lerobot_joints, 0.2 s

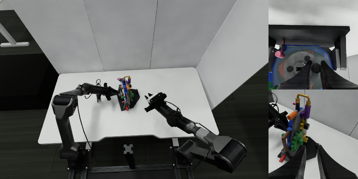R joints 38 65 -27 20 -12 -28, 284 -117 240, 79 51 -33, 58 -81 12, 17. L joints -6 120 -71 -75 51 -57, 418 100 82, 22 -77 -60, 96 28 -1, 13. Camera -154 -43 970, 56 1 -83, -2 -100 -2
{"right_j1.pos": 37.9, "right_j2.pos": 64.7, "right_j3.pos": -27.1, "right_j4.pos": 19.9, "right_j5.pos": -12.5, "right_j6.pos": -27.6, "right_grip.pos": 18, "left_j1.pos": -5.9, "left_j2.pos": 120.0, "left_j3.pos": -71.2, "left_j4.pos": -74.7, "left_j5.pos": 50.9, "left_j6.pos": -57.3, "left_grip.pos": 13}

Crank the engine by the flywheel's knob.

{"right_j1.pos": 37.9, "right_j2.pos": 64.7, "right_j3.pos": -27.1, "right_j4.pos": 19.9, "right_j5.pos": -12.5, "right_j6.pos": -27.6, "right_grip.pos": 17, "left_j1.pos": -5.6, "left_j2.pos": 119.2, "left_j3.pos": -71.3, "left_j4.pos": -74.7, "left_j5.pos": 51.8, "left_j6.pos": -57.1, "left_grip.pos": 0}
